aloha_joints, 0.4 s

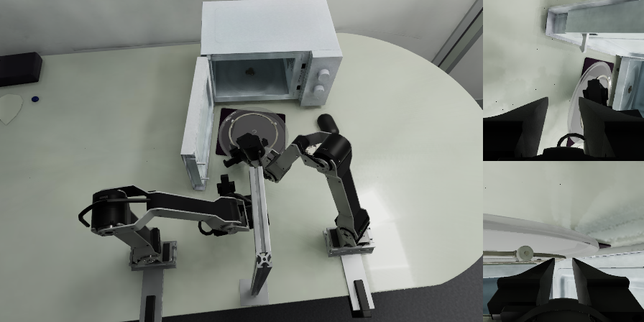R joints 46 120 45 45 14 10, 358 23 28, 74 43 -51, -49 87 3, 23. L joints -83 91 44 -39 -49 4, 161 59 87, 75 4 -66, 66 6 75, 36. Camera -187 34 916, 47 -3 -88, -8 -100 -1
[-1.455, 1.596, 0.771, -0.685, -0.850, 0.069, 0.40, 0.807, 2.101, 0.783, 0.781, 0.241, 0.180, 0.26]

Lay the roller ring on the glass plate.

[-1.455, 1.596, 0.771, -0.685, -0.850, 0.069, 0.41, 0.792, 1.798, 0.642, 0.618, 0.228, 0.172, 0.27]
